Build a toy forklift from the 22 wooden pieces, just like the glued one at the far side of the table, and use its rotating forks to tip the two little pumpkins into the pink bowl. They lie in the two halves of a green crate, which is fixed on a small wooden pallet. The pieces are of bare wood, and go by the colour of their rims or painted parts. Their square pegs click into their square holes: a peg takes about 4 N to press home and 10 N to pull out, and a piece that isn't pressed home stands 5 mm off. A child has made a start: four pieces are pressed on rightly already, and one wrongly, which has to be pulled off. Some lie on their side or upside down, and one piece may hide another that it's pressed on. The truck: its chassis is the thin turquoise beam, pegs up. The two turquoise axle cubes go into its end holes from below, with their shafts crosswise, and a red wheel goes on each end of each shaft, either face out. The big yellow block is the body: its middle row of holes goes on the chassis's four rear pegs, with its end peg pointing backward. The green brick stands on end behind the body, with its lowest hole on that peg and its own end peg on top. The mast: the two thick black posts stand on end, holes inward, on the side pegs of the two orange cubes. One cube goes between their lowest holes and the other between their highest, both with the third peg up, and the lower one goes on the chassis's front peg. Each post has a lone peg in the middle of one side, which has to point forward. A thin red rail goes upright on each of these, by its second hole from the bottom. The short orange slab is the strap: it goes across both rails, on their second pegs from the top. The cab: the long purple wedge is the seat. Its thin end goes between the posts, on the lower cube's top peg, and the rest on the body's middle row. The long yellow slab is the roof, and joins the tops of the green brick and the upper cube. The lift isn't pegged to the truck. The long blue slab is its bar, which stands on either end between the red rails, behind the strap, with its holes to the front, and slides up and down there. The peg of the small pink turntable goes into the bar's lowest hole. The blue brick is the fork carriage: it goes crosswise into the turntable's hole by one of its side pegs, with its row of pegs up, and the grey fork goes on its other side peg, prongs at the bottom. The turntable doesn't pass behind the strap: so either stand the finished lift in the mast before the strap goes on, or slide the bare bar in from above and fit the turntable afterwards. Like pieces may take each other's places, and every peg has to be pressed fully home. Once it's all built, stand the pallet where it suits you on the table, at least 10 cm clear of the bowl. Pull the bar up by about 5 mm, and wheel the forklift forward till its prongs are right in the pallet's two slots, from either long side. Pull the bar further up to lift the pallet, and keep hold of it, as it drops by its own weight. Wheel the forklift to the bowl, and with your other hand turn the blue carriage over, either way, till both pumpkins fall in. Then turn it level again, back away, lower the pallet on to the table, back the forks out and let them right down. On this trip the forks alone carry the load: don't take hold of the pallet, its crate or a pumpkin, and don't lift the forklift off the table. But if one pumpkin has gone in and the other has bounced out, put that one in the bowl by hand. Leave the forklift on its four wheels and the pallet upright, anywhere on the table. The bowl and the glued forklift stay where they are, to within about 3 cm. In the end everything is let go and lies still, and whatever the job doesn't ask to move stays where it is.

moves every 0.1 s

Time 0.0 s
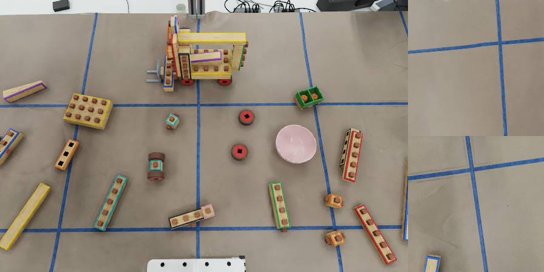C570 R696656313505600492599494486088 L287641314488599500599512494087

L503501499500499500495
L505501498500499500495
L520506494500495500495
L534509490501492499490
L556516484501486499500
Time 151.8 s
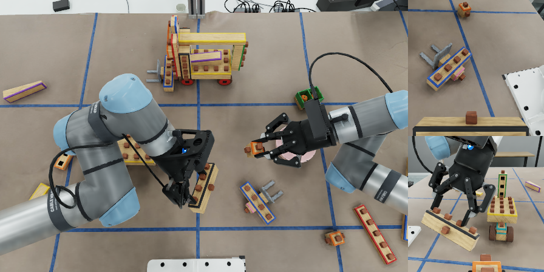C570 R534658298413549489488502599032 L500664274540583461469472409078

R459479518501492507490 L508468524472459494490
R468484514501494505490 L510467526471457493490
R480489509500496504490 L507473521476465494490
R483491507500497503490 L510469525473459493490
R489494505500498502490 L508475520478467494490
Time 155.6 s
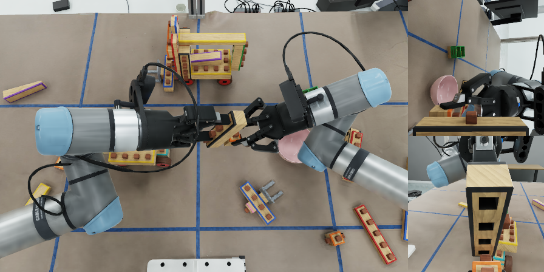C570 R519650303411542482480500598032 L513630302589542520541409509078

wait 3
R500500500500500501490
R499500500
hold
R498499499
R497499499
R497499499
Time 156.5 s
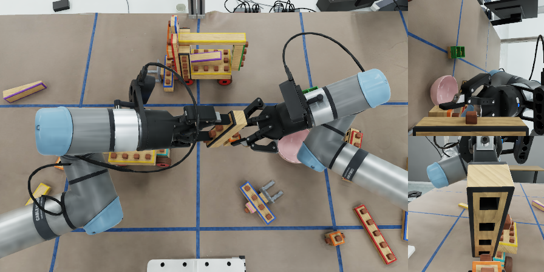C570 R519650303411542482480500598032 L513630302589542520541409509078

R497499499
R497499498
R497499498
R497499498
R498500498
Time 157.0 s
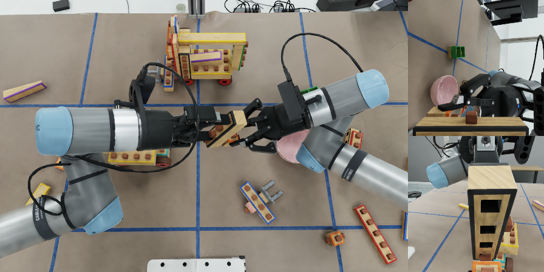C570 R518650303411542482480500598032 L513630302589542520541409509078

R498500498
R499500498
R499500499
R499499499
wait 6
R500500500
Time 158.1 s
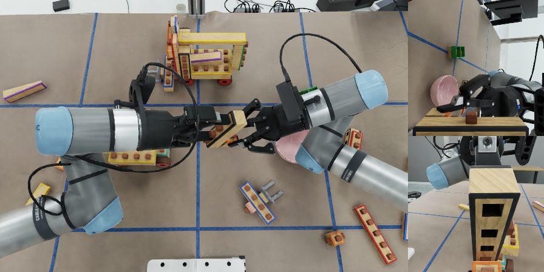C570 R517649303411542482480500598032 L513630302589542520541409509078

hold
R498499500
R496498499
R494497499
R493496499
R494497499
R494497499
R496498500
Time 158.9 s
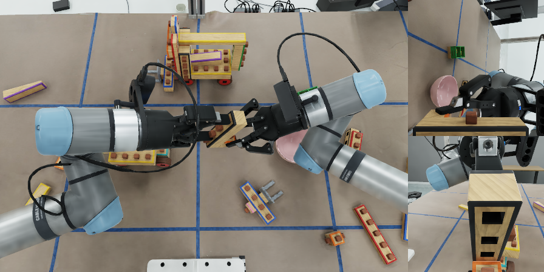C570 R516648302411542481480500598032 L513630302589542520541409509078

R497499500
R498499500
R498499500
R498499500
R498499500
R498499500
R498499500
R498499500
R498499500
R498499500
R498499500
R498499500
R498499500
R498499500
R499499500500500501514
R500500500500500501514
R500500500500500501514
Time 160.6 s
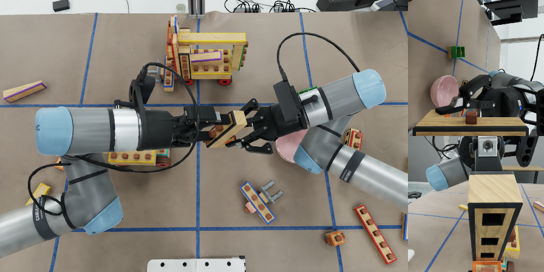C570 R516648302411542481480500598032 L513630302589542520541409509078

R500500500500500501514
R503499501500500500514
R506498502
R520492504
R533487507
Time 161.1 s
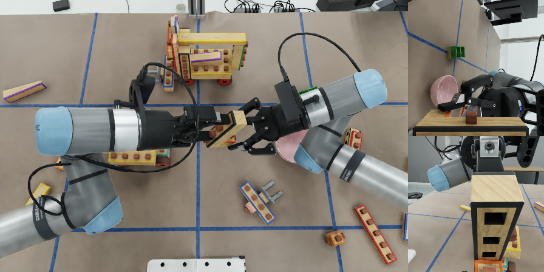C570 R516648302411541481479500598046 L513630302589542520541409509078

R544490501501500499500
R550495495501500497500
R559509480502499495500
R566521468502499492500
R574532457503499490500
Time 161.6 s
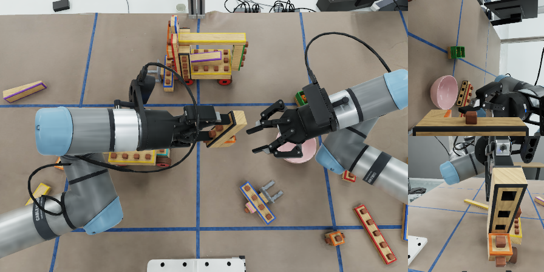C570 R530647300412544481479500598046 L513630302589542520541409509078

R580539449503499488500
R583544443503498487500
R586546440503498487500
R587547440504498486500
R588547439504498486500
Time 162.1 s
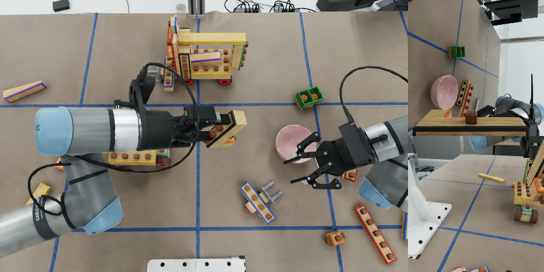C570 R557661282420556481477500597046 L513630302589542520541409509078

R588547439504498486500
R588547439504498486500
R588547439503497486500
R589547439503497486500
R586545441503497486500
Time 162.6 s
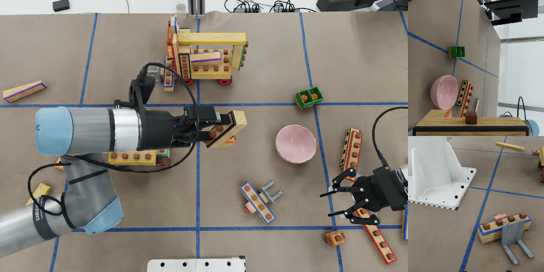C570 R583676264429568481474500597046 L513630302589542520541409509078

R583544443503498487500
R569536453503498489500
R557529462503499491500
R540520474502499494500
R526513484501500496500
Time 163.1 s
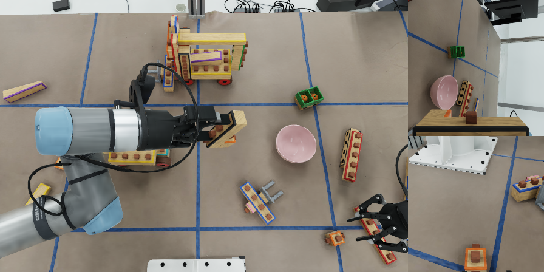C570 R602686251437576482472500596046 L513630302589542520541409509078

R515507492
R508504496
R505502499
R503501500
R502501500
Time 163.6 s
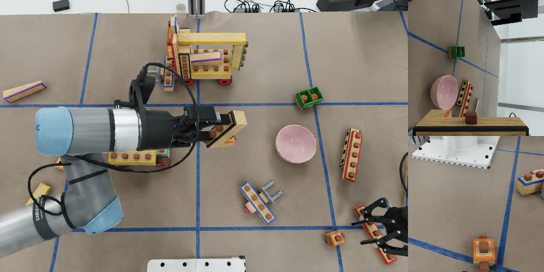C570 R605687249438576482472500596046 L513630302589542520541409509078

hold
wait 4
R494501498
R488503496
R473510492500499500500
R459516489
